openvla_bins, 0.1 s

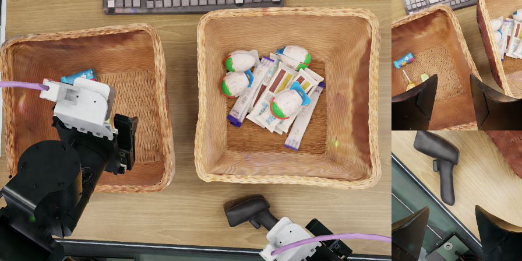R 176 198 679, -34 -37 87, 67 -74 -5, 63. L -114 -21 581, 28 -76 59, 96 27 -11, 45. Camera 855, -11 -3 -99

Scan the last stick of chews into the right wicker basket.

done
